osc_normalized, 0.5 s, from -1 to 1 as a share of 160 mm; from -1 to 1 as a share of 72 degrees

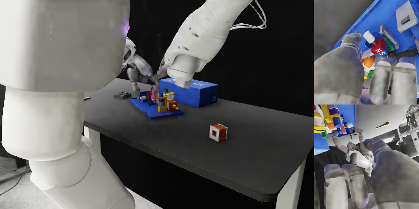R 308 -88 156, 10 65 -76, -92 -24 -32, 28, tips -42 -81 195, -39 -115 195, -19 -80 97, 0 -82 92, 20 -87 81. L 385 48 59, -5 -8 -100, 89 -46 -1, 64, tips -51 65 200, -50 139 200, -17 78 100, 1 80 93, 21 82 84. Camera -416 -699 347, 73 62 -30, 65 -76 0

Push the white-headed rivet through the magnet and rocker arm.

[0.000, 0.000, 0.000, 0.000, 0.000, 0.000, 0.38, 0.000, 0.000, 0.000, 0.000, 0.000, 0.000, 0.000, 0.000, 0.000, 0.000, 0.000, 0.000, 0.000, 0.000, 0.000, -0.003, 0.000, -0.042, 0.000, 0.000, 0.000, -0.38, 0.000, 0.000, 0.000, 0.000, 0.000, 0.000, 0.000, 0.000, 0.000, 0.000, 0.000, 0.000, 0.000, 0.000, 0.000]
